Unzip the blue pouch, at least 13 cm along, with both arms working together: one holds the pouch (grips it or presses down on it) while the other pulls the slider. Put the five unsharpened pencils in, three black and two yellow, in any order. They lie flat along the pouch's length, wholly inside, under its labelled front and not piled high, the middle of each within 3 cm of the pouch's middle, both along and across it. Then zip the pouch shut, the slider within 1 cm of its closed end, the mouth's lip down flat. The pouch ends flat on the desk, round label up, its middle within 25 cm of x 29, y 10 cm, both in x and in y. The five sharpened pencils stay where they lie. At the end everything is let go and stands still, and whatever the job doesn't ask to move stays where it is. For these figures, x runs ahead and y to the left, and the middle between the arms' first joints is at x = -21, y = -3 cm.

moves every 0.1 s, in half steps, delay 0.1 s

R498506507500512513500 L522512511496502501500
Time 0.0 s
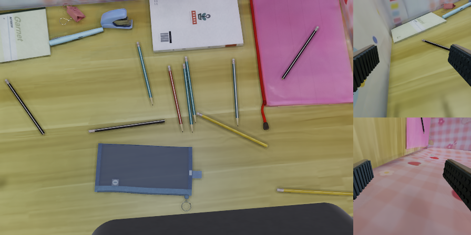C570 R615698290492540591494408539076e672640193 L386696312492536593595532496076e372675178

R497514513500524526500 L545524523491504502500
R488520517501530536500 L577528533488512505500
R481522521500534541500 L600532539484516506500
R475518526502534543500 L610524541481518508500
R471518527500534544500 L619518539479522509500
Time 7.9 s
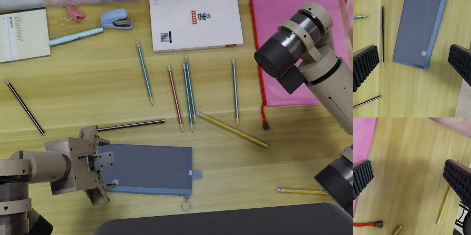C570 R587700323542589484529470409076e585658289 L466685291523594524519519404076e420666269

L505500496
hold
hold
hold
hold
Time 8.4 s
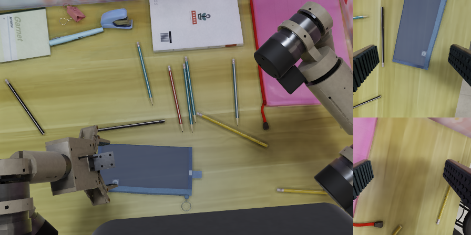C570 R587700323542589484529470409076e585658289 L467685291523594523519519404076e422667267

hold
hold
hold
L477512516497512503500
L455522530495524504500
L429532546495534507500
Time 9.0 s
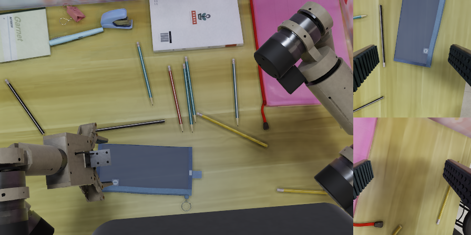C570 R587700323542589484529470409076e585658289 L463687293524595520512518402076e416667268

L414542559495544509500e361482527
L402546566495546509494e362472521
L397546567495546509494
L400546565494546508488
L403544565494546508491
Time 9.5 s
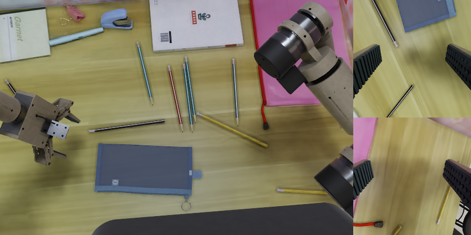C570 R587700323542589484529470409076e585658289 L440699309522597504466512407070e389662273

L403544565493546511486
L403546565493548511490
L412540560494542508487
L421534552495538507492
L448522535497526505492
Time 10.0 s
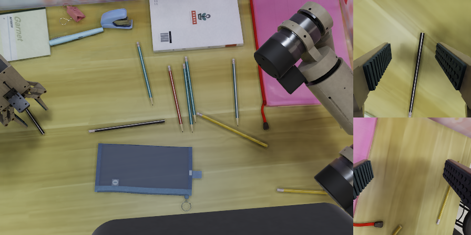C570 R587700323542589484529470409076e585658289 L414711326513599490427502431050e381652278

L470514520497514503500
L486506509500508500500
hold
hold
hold
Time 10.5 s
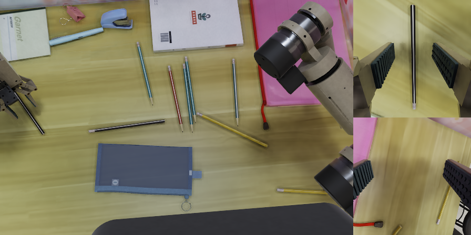C570 R587700323542589484529470409076e585658289 L408714330510599488421501439045e383647281

hold
L500502500500498500474
L500504500500498500474
L500504500500500500484
L500506500
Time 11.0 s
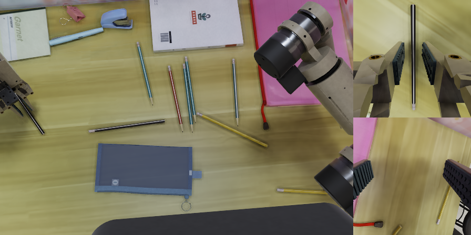C570 R587700323542589484529470409076e585658289 L408714330510599488421501439020e383648280

L500506500
L500504500
L498504501
L498504501
L500504500
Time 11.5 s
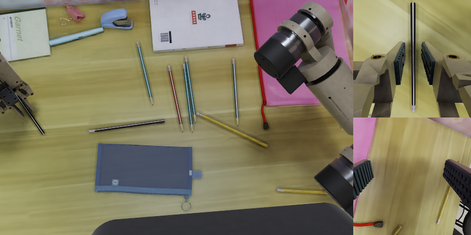C570 R587700323542589484529470409076e585658289 L408715331510599488421501439020e383648280

L500506500
L500506500
L500504500
L500504500500498500500
L500506500
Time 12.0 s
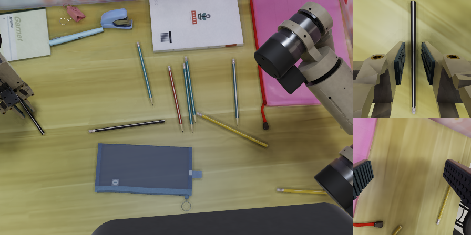C570 R587700323542589484529470409076e585658289 L408716331510599488421501438020e383648280

L500506500
L500504500
L500504500
L500506500
L500506500
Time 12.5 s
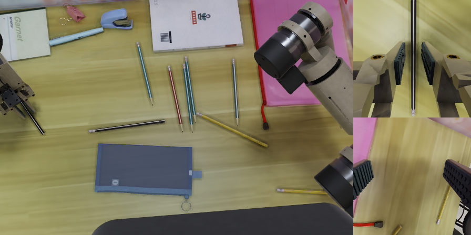C570 R587700323542589484529470409076e585658289 L408718331510599488422501438020e383649280

L500504500
L500504500
L500506500
L500506500
L500504500
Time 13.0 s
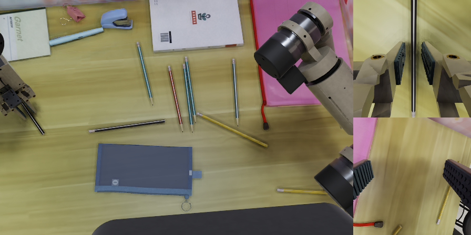C570 R587700323542589484529470409076e585658289 L408719331510599488422501438020e383649280

L499504498
L499506498
L500506500
L500504500
L500504500
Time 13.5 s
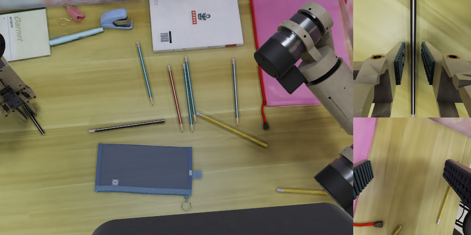C570 R587700323542589484529470409076e585658289 L408720331510599488422501438020e383650280

L500506500
L500504500
L500504500
L500506500
hold
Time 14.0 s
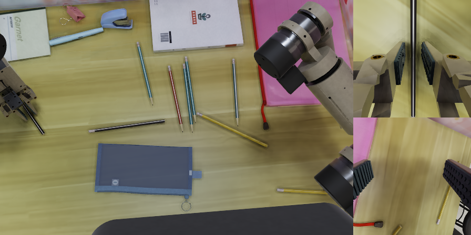C570 R587700323542589484529470409076e585658289 L408721331510599488422501438020e384650279

hold
L500502500
hold
L500502500
L500504500
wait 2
L500502500
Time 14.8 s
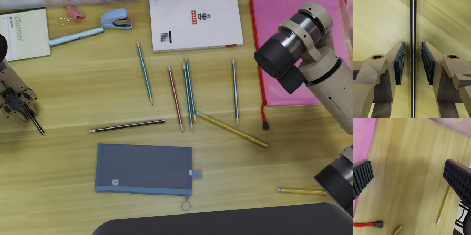C570 R587700323542589484529470409076e585658289 L408722331510599488422501438020e384651279

L500504500
hold
hold
L500502500
L500504500
hold
L500500500
hold
L500498500
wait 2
L500498500500500500480
L500498500500500500480
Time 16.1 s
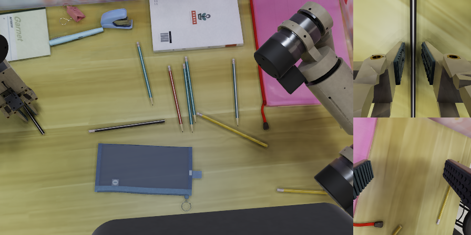C570 R587700323542589484529470409076e585658289 L408722330510599488421500438015e384651279

Re491502495 L500490500500500500491
Re491502495 L500482500500500500495
L501472502500500500495
L500464500500500500495
L500478500
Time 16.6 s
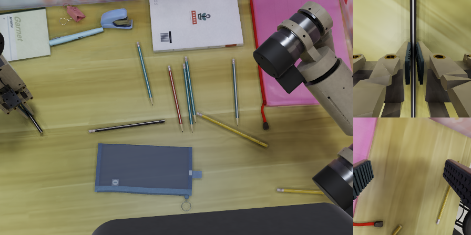C570 R587700323542589484529470409076e584658289 L408718330510599487421500438006e383649280

L500496500
hold
hold
hold
L525500492502500499495
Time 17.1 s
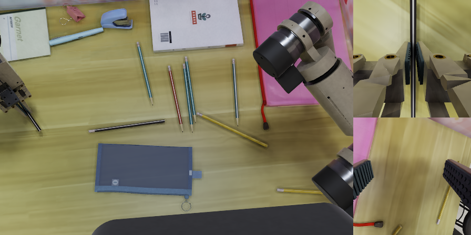C570 R587700323542589484529470409076e584658289 L408716330510599488421500438006e383649280

L551500483503500497495
L568500475503500495495
L578500472503502495495
L581500472503502495495
L582500471503502495495
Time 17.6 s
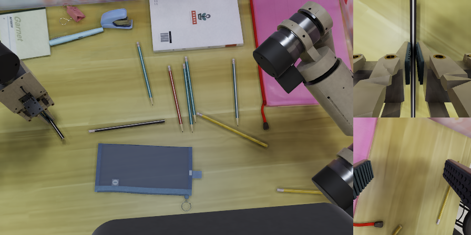C570 R587700323542589484529470409076e584658289 L425716325514599491421505438006e386654278

L582502471503502495495
L582500471505502493495
L582500471505502493495
L582502471503502495495
L581500469503502495495
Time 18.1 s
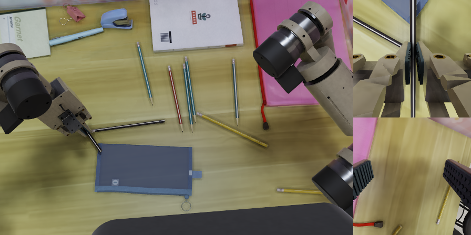C570 R587700323542589484529470409076e584658289 L448716317519598495421512440006e394660276

L581500469503502495495
L584500469503502495495
L582500471503502495495
L582500471503502495495
L582500471505502496495
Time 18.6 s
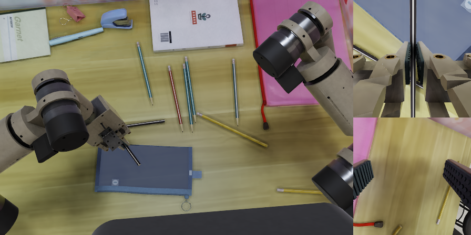C570 R587700323542589484529470409076e584658289 L471716309525597498421519441006e406663274

L582500471505502496495
L582498471503502495495
L581500469503502495495
L582500468505502493495
L582498468505502493495
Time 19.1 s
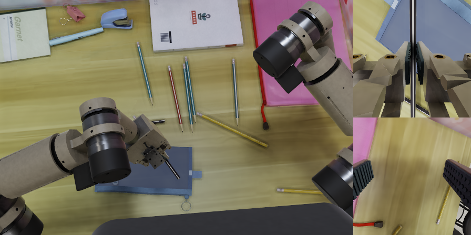C570 R587700323542589484529470409076e584658289 L494715301529596502422525443006e419663271

L582500471503502495495e540482501
L582500471503502495495e538476505
L579498473505500496495
L581500472505500496495
L581500469503502495495
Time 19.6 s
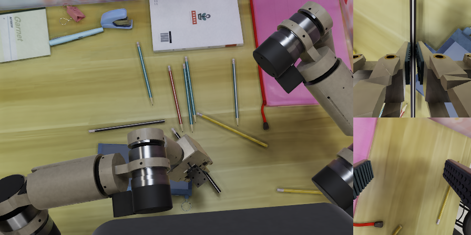C570 R587700323542589484529470409076e584658289 L517715293535594505423532445006e431660269

L566504473503502495495e534474500
L557508478e516452526
L528518493
L504526505e502502499
L502522499
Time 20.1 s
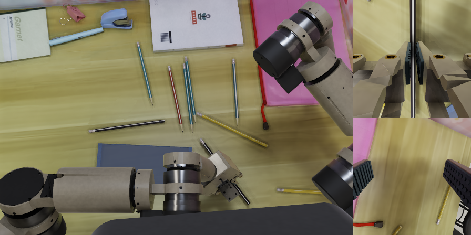C570 R587700323542589484529470409076e584658289 L531718288537592507423535446006e439652270

L502512499
L500506500502502499514
L500502500502502499510
L500500500500500500507
hold
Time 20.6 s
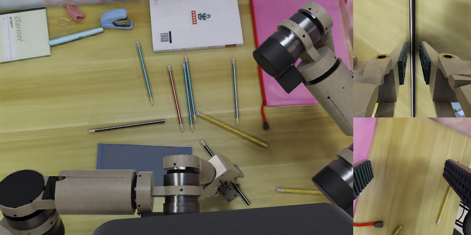C570 R587700323542589484529470409076e584658289 L531721288538592507423536447015e439653269

hold
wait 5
L500480500
L500458500
L493464504497492503500
L487476506494484502500
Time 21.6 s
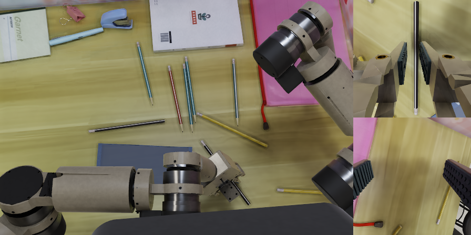C570 R587700323542589484529470409076e584658289 L531716288537593507424535445015e439651271

L476488509489468506507
L468496511484454508507
L465498514484450508508
L463502512482450510505
L462502514482450510515
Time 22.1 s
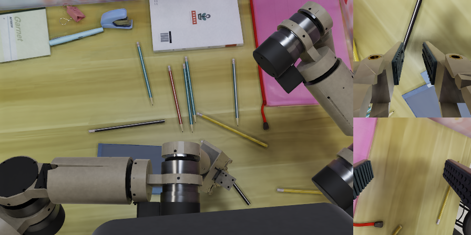C570 R587700323542589484529470409076e584658289 L523713290528596507449520416023e438647273

L460502515482448510513
L463502512482452507519
L468500511485456507513
L478500508489470506511
L488500505493482504505
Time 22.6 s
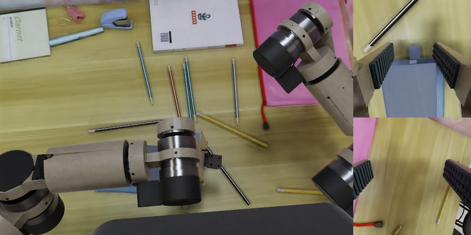C570 R587700323542589484529470409076e584658289 L513714294518598501491503400048e438644275

L494500502496492501500e496486508
hold
hold
hold
hold
